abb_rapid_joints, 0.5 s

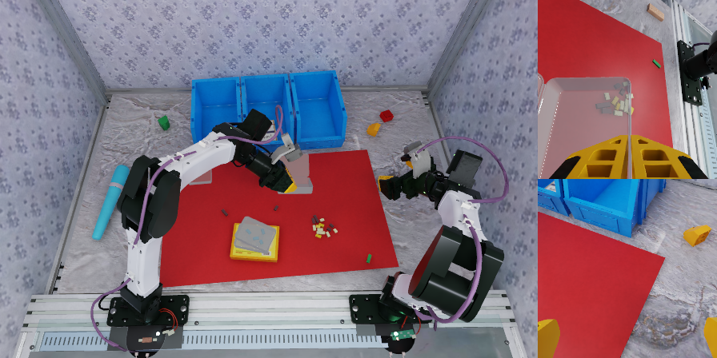R joints -29 76 42 -19 -47 -43, 327 -344 134, 71 45 -54, 53 -85 -1, 93. L joints -37 116 92 -45 55 24, 282 -63 137, -32 -78 -54, -81 -7 58, 1. Camera -169 -5 950, 50 0 -86, -1 -100 -1
T_ROB_R: MoveAbsJ [-28.9,75.7,42.5,-19.0,-47.5,-42.7], vmax, fine, tool0;
T_ROB_R: g_MoveTo 93.2;
T_ROB_L: MoveAbsJ [-37.1,116.5,91.7,-45.4,54.6,23.6], vmax, fine, tool0;
T_ROB_L: g_MoveTo 1.5;

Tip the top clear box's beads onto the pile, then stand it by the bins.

T_ROB_R: g_MoveTo 93.6;
T_ROB_L: MoveAbsJ [-27.7,107.8,80.7,-45.8,50.3,42.0], vmax, fine, tool0;
T_ROB_L: g_MoveTo 0.0;
